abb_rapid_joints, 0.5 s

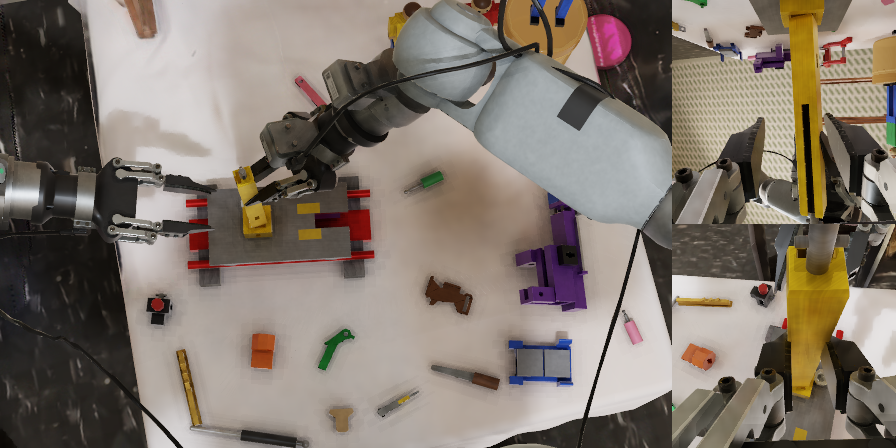R joints -21 59 -27 78 13 -17 -63, 450 43 178, -8 71 -70, 100 9 -2, 20. L joints 7 -61 64 -32 112 38 -87, 449 96 161, -27 -92 -28, 96 -27 -3, 38. Camera 107 33 1359, 23 -6 -97, -25 -97 0
T_ROB_R: MoveAbsJ [-21.1,58.7,-27.1,77.8,12.8,-16.9,-62.7], vmax, fine, tool0;
T_ROB_R: g_MoveTo 20.2;
T_ROB_L: MoveAbsJ [7.3,-60.6,63.8,-32.5,112.4,38.0,-87.4], vmax, fine, tool0;
T_ROB_L: g_MoveTo 38.3;

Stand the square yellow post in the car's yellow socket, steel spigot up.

T_ROB_R: MoveAbsJ [-26.0,55.8,-24.2,85.4,14.0,-23.2,-55.0], vmax, fine, tool0;
T_ROB_R: g_MoveTo 0.0;
T_ROB_L: MoveAbsJ [7.2,-60.7,63.9,-32.4,112.2,38.2,-87.5], vmax, fine, tool0;
T_ROB_L: g_MoveTo 38.0;
